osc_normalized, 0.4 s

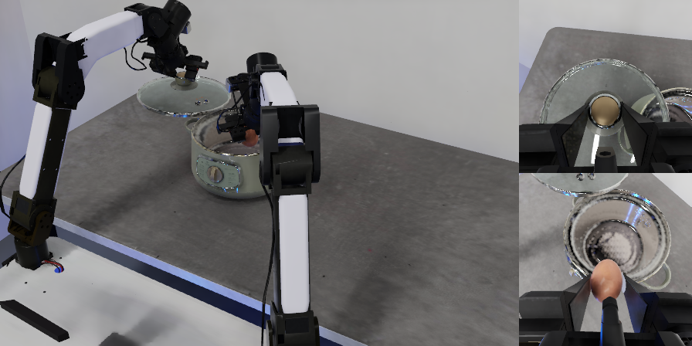R 399 25 179, 36 46 -81, 80 -60 1, 42. L 522 286 214, 58 12 -80, 17 -99 -2, 45. Camera -586 -576 842, 72 42 -55, 50 -86 0

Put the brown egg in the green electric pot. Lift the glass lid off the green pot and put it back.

[0.257, 0.214, -0.078, 0.081, -0.031, -0.252, 0.29, 0.003, 0.037, 0.000, -0.001, 0.000, 0.022, 0.21]
